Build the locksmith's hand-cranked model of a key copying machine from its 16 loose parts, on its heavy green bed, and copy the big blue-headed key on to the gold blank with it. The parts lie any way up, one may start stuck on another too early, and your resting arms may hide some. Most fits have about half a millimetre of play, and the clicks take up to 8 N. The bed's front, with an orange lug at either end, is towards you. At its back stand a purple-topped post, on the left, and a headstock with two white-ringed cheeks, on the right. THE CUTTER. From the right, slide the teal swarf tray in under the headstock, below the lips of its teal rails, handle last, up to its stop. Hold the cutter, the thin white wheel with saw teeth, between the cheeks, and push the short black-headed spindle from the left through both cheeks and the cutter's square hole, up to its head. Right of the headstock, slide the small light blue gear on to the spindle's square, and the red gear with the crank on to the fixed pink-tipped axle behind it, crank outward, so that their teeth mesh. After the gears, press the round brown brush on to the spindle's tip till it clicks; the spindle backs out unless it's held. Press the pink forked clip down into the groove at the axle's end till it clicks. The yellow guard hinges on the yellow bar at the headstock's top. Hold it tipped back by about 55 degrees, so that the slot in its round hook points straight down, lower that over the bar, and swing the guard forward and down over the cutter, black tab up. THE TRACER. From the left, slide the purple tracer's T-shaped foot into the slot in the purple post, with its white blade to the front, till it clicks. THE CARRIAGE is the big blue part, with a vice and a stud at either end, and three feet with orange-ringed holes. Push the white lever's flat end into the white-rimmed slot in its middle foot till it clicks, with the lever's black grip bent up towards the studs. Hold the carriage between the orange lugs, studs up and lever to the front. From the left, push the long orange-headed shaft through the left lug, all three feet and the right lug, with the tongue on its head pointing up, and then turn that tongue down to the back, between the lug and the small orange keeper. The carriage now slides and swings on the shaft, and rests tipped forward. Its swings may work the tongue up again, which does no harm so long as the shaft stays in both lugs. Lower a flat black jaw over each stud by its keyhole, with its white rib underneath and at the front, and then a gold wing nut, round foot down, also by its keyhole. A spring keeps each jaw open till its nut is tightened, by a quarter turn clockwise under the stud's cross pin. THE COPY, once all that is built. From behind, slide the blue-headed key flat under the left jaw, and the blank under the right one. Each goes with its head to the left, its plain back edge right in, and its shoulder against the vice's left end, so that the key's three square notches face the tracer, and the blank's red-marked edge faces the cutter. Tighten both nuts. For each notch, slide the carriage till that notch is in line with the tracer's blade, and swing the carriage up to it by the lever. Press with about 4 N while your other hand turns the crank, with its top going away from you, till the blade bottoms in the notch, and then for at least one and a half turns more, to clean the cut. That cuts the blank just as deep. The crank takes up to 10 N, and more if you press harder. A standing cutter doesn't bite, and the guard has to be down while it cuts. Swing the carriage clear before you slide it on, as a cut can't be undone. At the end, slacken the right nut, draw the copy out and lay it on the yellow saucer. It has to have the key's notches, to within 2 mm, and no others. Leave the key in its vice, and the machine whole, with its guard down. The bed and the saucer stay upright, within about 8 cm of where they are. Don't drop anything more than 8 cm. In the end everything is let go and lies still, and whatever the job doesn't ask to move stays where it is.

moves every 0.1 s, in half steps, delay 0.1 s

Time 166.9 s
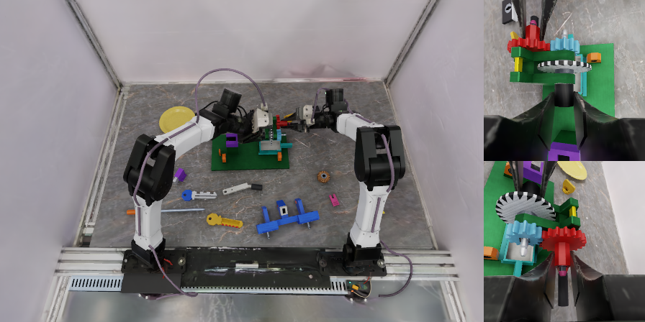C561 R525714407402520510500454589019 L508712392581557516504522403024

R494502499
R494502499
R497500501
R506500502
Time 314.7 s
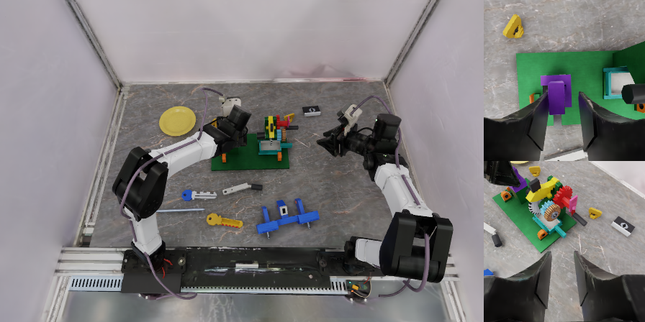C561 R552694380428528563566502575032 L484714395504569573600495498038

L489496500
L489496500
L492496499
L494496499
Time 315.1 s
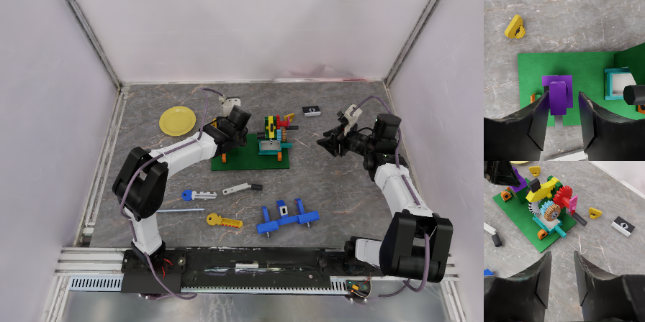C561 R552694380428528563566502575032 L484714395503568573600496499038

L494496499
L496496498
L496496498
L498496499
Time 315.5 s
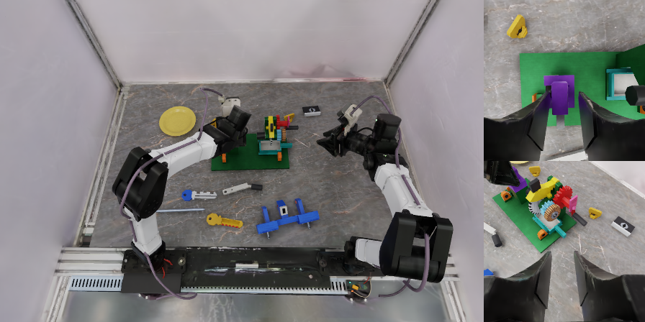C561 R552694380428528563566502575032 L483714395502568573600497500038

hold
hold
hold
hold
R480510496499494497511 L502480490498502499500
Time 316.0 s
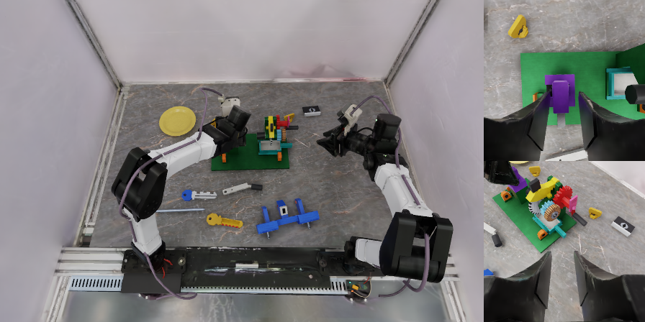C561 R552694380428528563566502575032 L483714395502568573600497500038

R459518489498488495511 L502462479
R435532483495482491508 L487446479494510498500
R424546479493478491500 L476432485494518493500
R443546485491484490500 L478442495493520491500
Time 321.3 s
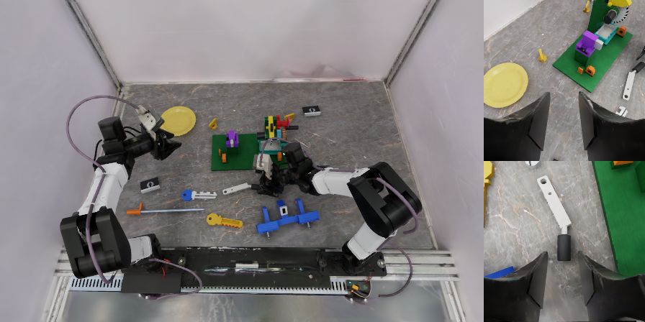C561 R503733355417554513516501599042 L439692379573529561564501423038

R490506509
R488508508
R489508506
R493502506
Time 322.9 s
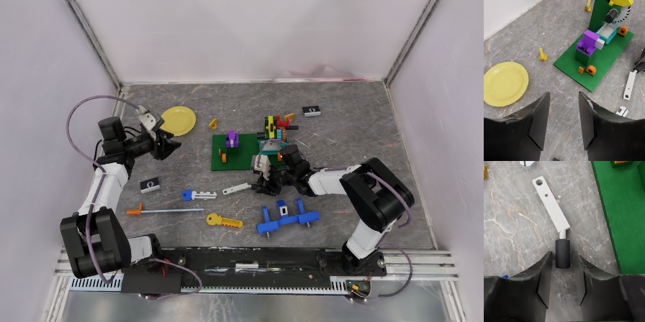C561 R501736356417554515518502598024 L439692379573529562564501424038

R500498500500498500482
R500498500500498500482
R500498500500498500482
hold
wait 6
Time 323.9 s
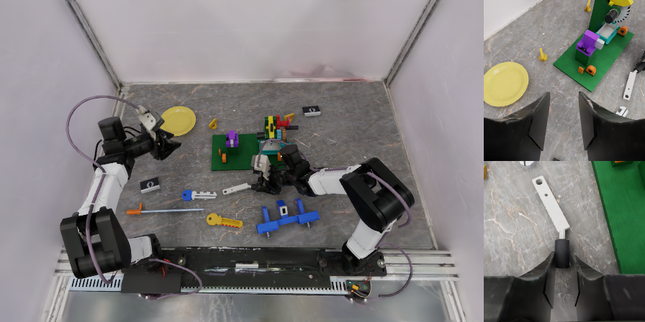C561 R501736356417554514518502598019 L439692379573529562564501424038

hold
hold
hold
hold
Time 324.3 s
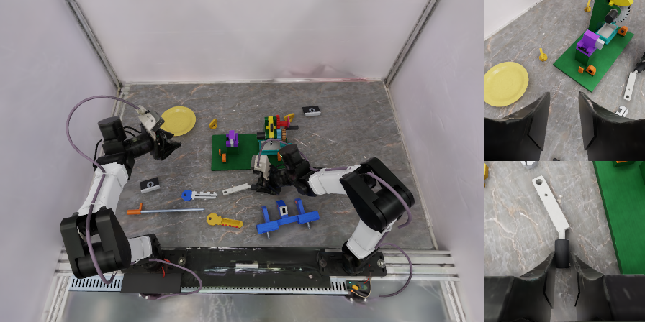C561 R501736355417554514518502598019 L439692379573529562564501424038

R504478500498502499490 L519508497483500495500
R511458500496504498490 L535514495468500489500
R517430505496506498490 L548518494456500486500
R523406512499508502490 L553514499450500485500
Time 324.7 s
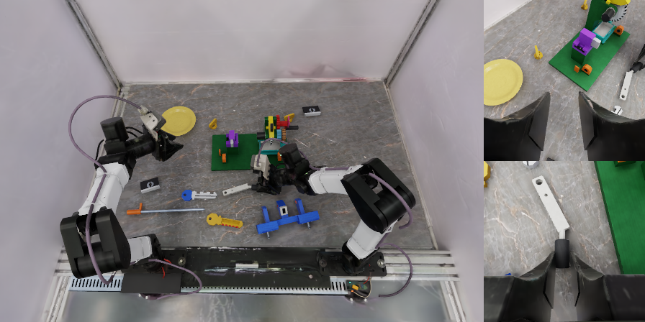C561 R502734355417555513518504598019 L442694377574532559564494423038

R523414516500508504490 L540506504457496488500
R536426522498512506490 L533504503460494492500
R544438523496514505490 L530504500462494493500
R552436531495518507490 L534504501462496493500
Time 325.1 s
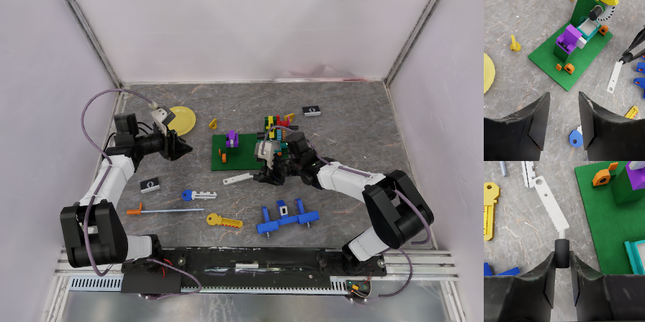C561 R504721359416552517521502598019 L448696376576540551562475426038

R537444525499514506490 L526502505470496494500
R542444529502516510490 L527502503469496496500
R550448530500518511490 L528500501468496497500
R565446541501522513490 L534500501467496497500
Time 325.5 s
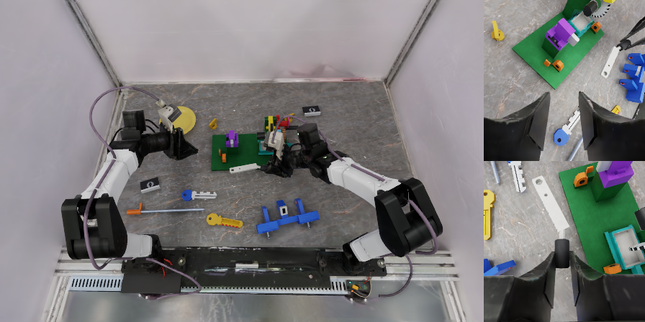C561 R510713363416550523528502596019 L453698375577545545562463431038

R551452533502518512490 L527498503473496497500
R550448530503518512490 L527502498472494499500
R552450526502518512490 L529502499470494500500
R568444533503524514490 L536500498466496499500
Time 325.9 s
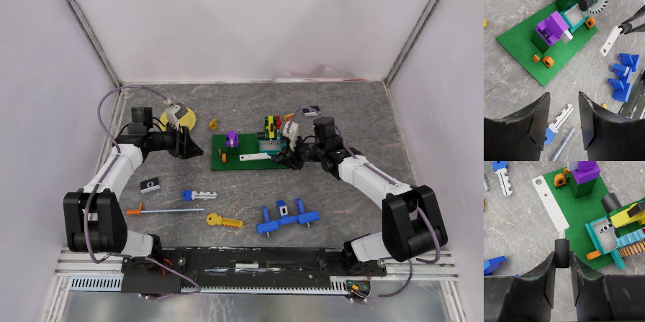C561 R519708369417546531536502593019 L457699373577550539562453438038

R555452530503520512490 L530498502474496500500
R555450523503520512490 L527500498471494501500
R559450521503520512490 L528500495469494502500
R574444525505524513490 L537500494466494503500
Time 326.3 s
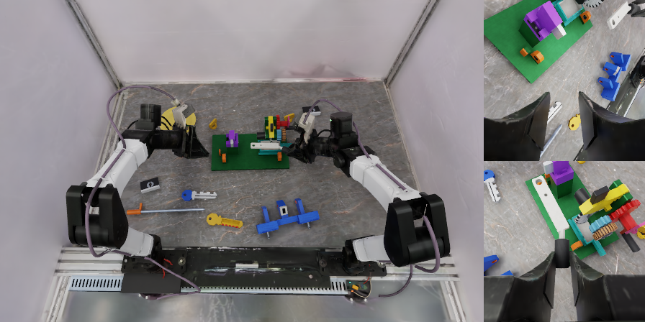C561 R528702374418541540545502589019 L461700372577556532563445445038

R559450521504520510490 L529500497473496502500
R557452515506518511490 L532502492468494504500
R560456512506518511490 L533502488465494505500
R565460510504520510490 L536500491467494506500
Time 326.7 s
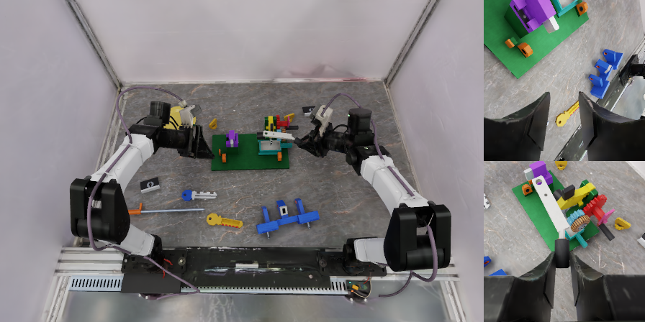C561 R537696378421536550554501584019 L466701369576561525564438454038

R566474508504520510490 L543502481459494509500
R557488505504518510490 L545506476453492513500
R552502500505516509490 L550506469448490515500
R548512499505516509490 L552508464446490519500
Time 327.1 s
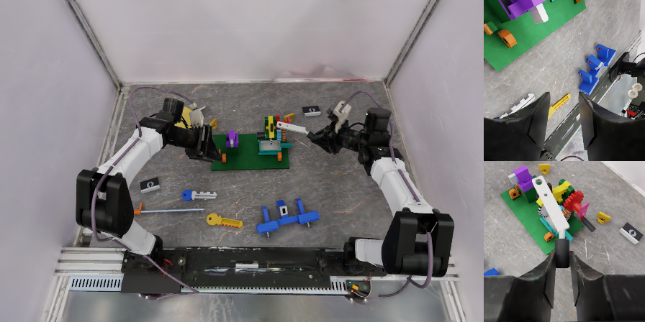C561 R547693380425532558562501579019 L472701366573567513567434467038

R531508498504510506490 L549508456444488524500
R516500498505506504490 L547506455445486527500
R506492501505504504490 L544506452446486529500
R504494500 L542508448447484534500
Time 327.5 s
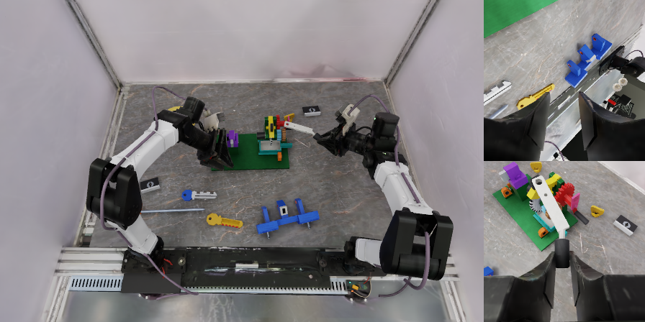C561 R552695380427531561565501576019 L481703359566575498574435484038

R505496498 L541508446449484537500
R505498498 L537508444451484540500
R505500498 L534506441453484543500
R504498500 L530506439454484546500
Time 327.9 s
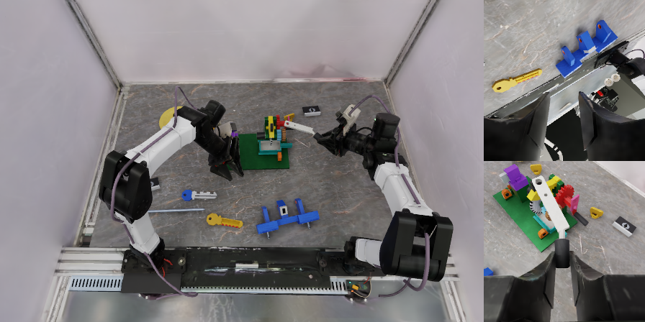C561 R552695380427529562565501576019 L488704351554582482584445501038

L527506437459484550500
L525506437460486553500
L521506435463486556500
L518506436467486558500
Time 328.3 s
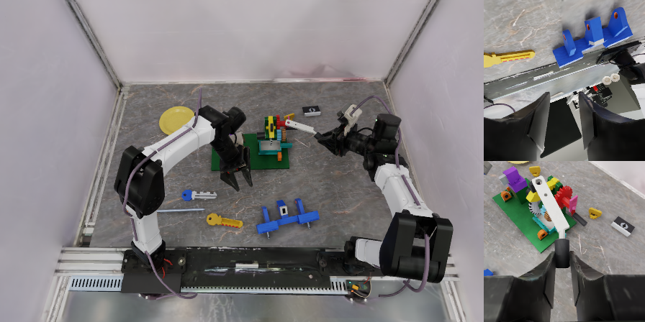C561 R552694380428528563566501575020 L494705342538587469593464512038

L529520452471486557500
L539534469476488557500
L546552500481490544500
L541560517487492531500
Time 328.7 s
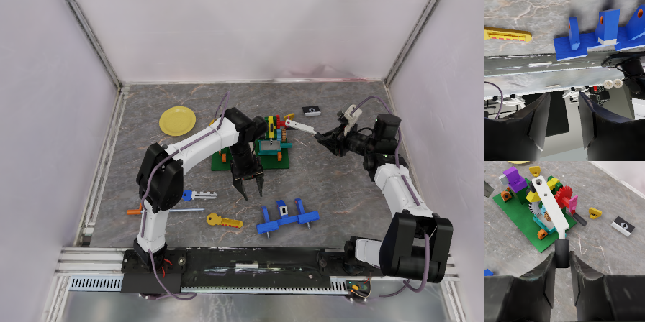C561 R552694380428528563566501575020 L501708336519590460598487518038

L527554524491494522500
L517536520496496514500
L511530509498496510500
L504530500496496509500
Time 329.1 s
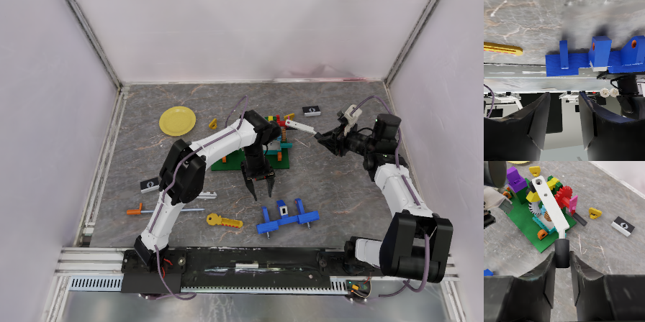C561 R552694380428528563566501575020 L506717339513589457598496520038

L506534496497498507500
L507538494497498507500
L503536493496500509500
L501534487496500509500
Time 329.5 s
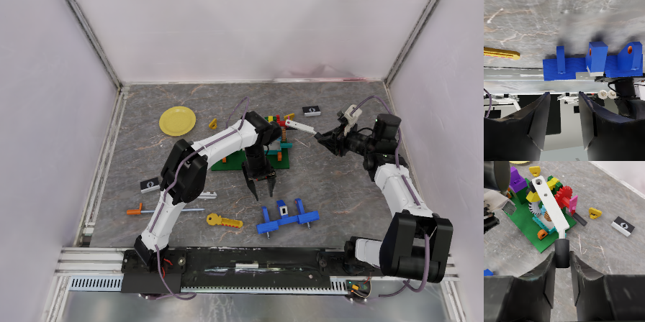C561 R552694380428528563566501575020 L508719340513590458598495521038

L499534487496500509500
L498534484496498509500
L498534484496498509500
L499530487497500507500
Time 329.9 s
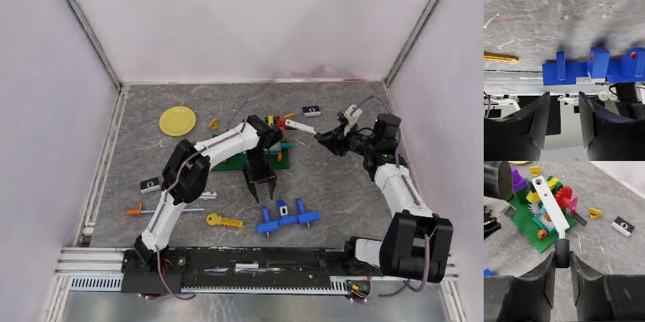C561 R552694380428528563566501575020 L508722339513589457598496521038

L500522489498500506500
L499516493498500506500
L497514492497500507500
L497512492497500507500
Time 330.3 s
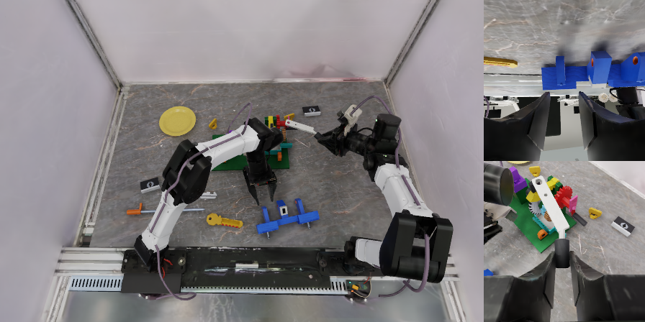C561 R552694380428528563566501575020 L508724338513589457598496521038

L495512491497500507500
L495512491497500507500
L494510493497500507500
L493510495496500505500
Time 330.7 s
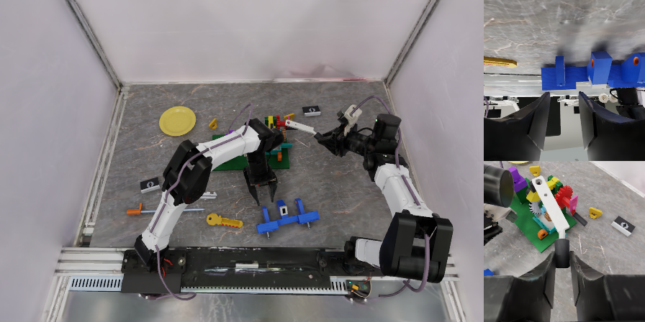C561 R552694380428528563566502575020 L508724338512590457598497521038

L494504498
L494500498
L496496498
L496496498
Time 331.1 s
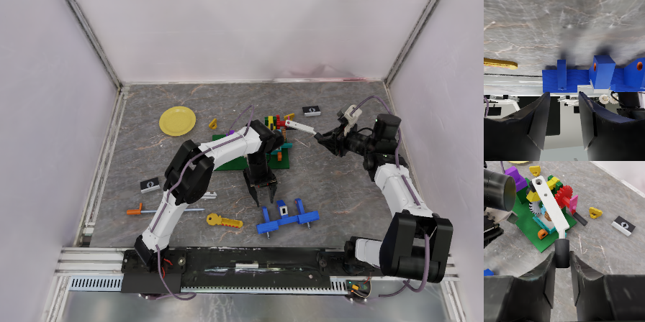C561 R552694380428528563566502575020 L508726337510589456598499521038

hold
hold
hold
hold
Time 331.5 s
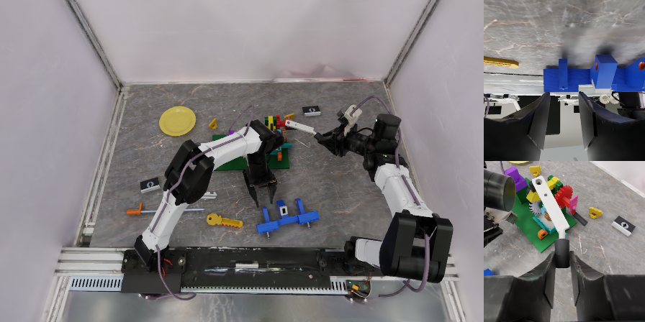C561 R552694380428528563566502575020 L508725337510589456598500521038

L503512493500498500500
L504524484
L509532480503496499500
L515522489506496496500
L525514493508498492500
